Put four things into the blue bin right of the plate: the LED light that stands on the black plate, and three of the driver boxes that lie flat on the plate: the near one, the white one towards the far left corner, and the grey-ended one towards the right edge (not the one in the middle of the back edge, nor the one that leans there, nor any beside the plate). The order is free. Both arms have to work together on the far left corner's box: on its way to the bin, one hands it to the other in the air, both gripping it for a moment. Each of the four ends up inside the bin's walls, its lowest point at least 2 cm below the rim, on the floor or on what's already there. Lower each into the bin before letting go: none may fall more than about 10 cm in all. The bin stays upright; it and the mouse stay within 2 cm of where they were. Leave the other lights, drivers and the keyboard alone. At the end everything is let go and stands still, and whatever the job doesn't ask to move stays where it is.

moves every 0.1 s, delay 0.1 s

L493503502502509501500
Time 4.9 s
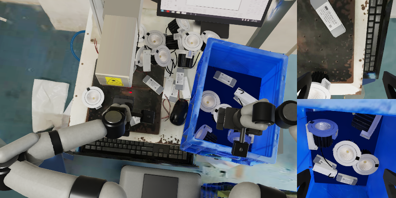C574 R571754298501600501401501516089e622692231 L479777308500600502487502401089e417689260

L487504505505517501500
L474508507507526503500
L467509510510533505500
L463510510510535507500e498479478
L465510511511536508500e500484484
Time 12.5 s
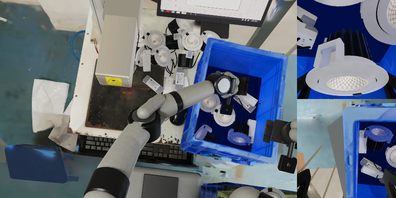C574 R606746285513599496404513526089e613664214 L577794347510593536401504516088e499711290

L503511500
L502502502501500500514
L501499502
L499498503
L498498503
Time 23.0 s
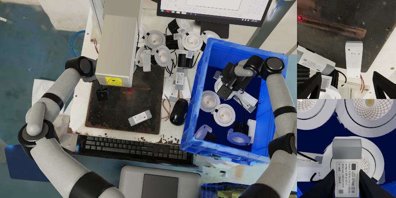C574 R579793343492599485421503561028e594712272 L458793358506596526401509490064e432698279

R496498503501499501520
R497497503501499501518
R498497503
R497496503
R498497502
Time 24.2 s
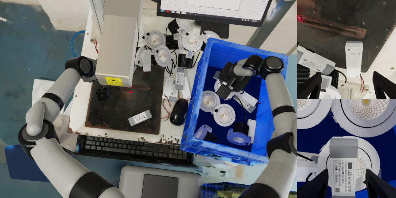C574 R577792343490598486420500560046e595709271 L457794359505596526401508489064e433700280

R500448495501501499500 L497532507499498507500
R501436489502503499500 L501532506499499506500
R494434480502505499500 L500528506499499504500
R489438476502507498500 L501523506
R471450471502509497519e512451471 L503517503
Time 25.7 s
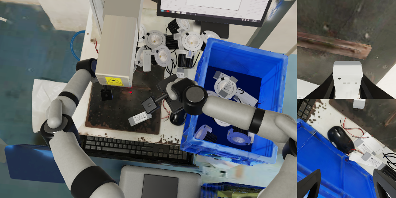C574 R515763319499600500452499587064e587686272 L457808361498597524401501487028e439708283

R456557493499506499500 L476460475497499496490
R459558494499505499500 L467463462494499493490
R459557493499504499500e459551515 L465470456493499490490
R467544493499503499500e468541508 L467473453493499487490
R476534492498503500500 L469473452492499486490
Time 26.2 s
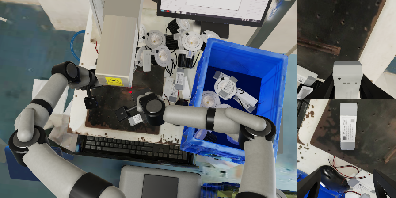C574 R496789317500600500459500591064e570704282 L445792344513598515402515486028e426694272

R489517495 L471473455492499486490
R498506499 L473474458492499487490
R502502499 L480481467494500490490
R503502500 L485486476496500493490
R502502499 L492493487498500496490
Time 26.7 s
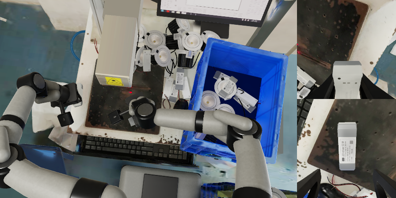C574 R492793316499600499460501592064e565710283 L434782326532595504407532482028e419687262

R503502500 L499497495
R502501500 L501500498
L501500498
hold
L502500498
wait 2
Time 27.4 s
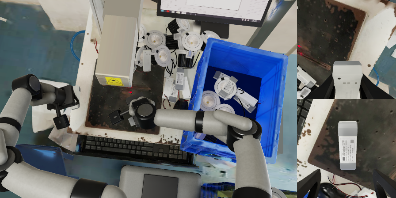C574 R493793316500600499461501592064e565711283 L434781324533594504407534482028e418686261

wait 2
R499512500
R499525500
R498532499499499500500
R496532496
R494525498
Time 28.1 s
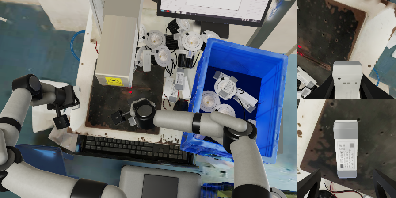C574 R494804317502600499462501592064e563715282 L434781324533594504407534482028e418686261

R495522497
R496516497
R497511498
R496504499500498501460
R496501499500498501460
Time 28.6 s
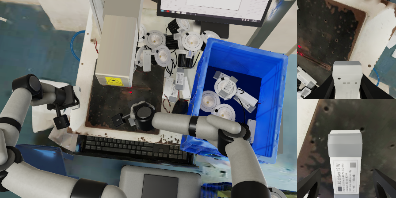C574 R494811317502600499461501592051e561720281 L434781324533594504407534482028e418686261

R497500499500499501460
R497500499500499501470
R498500499500499501473
R498500499500499501473
R498500499500500500473
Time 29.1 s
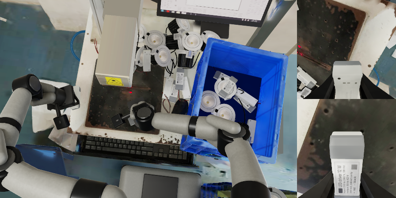C574 R493811317501600499460501592028e560720281 L434781324534594504407534482028e418686261

hold
hold
hold
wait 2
R501485500
R501470500500501500490
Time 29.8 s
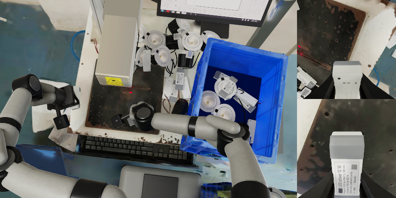C574 R493810317501600500460501592028e562717281 L434781324534594504407534482028e418686261

R510449503501500501490
R521439506500499500490
R536436511500497499490
R542438512500494499490
R544439510500493499490 L513495496501502499490
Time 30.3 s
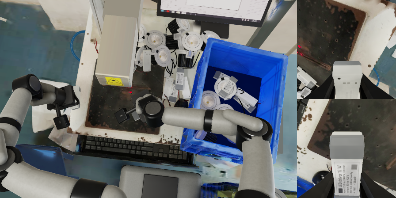C574 R502783319500600501454499589028e574702280 L434781324534594504407534482028e418685260

R544439510500493499490 L526489492501505497490
R545441510500493500490 L544480489503507495490
R548443510499493500490e539467470 L550475487505507495490
R556451510499493499490e538473467 L558472485506508494490
R560457511500492500490 L557473486506508494490
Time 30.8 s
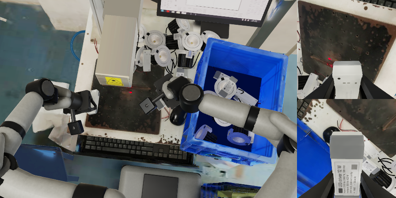C574 R523756324499600501441499581028e592684269 L457772316544590501410544496028e417680256

R566470512499492500490 L558473487506508494490
R569478513499492500490 L559473488505508494490
R572494514499493500490 L560474488505508495490
R573505514499493500490 L561475489506508495490
R567524516498493500490 L565475489506508494490
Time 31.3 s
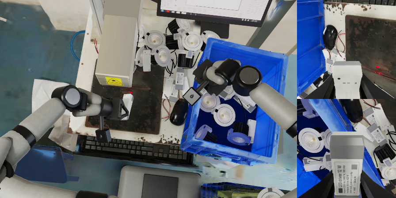C574 R555748330497600500428498569028e604680257 L487760308554584501416553513028e419676254

R561534520499494499490 L564476490505507494490
R546547522500495499490 L564477492505507495490
R532554522500494500490 L565477492506508495490
R516557520499494501490 L565477492506508494490e512510526
R509557517499496500490 L564477492505507494490e514511529
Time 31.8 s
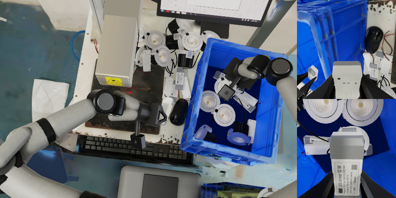C574 R579771340500600499422501562028e605692260 L519748303562579501425559529028e423677262

R500547510 L549484493503505496490
R495538505 L536490493502504497490
R497522503 L518494499
R498510504 L506498501
R499501504501500501520 L501500503
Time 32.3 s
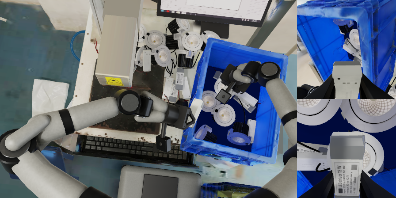C574 R580789342501600498420502560028e601704266 L535743300566575499430562535028e427680270

R499498504501500501520 L500500503
R500497503501500500518 L500500503
R500497503 L499500503
R500497503 L500500502
R500498502
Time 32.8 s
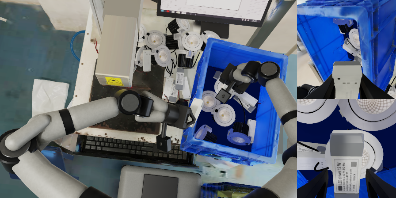C574 R579789343500600498420501560046e601704266 L535743301566575499430562535028e427680270

hold
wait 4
R500487500
R500474500
R495456491503499504500
R491447482505498507500
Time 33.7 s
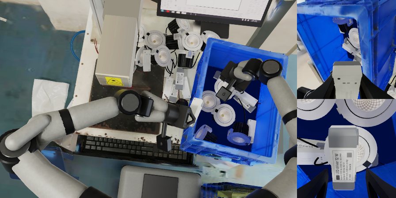C574 R578780343498600501419498559046e603699263 L535743301566575500430562535028e427680270

R487449470507497512500
R484452466509497516500
R480455461510496519509
R479456461512496521509
R476457460513496522505e515476448
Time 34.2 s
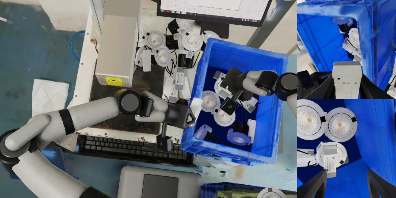C574 R566755328469593518420464549054e613684244 L535743301566575500430562535028e427680270

R474459458513495523500
R474463459514495524500
R476466461514496524500
R481477468510497518500
R486484476507498513500
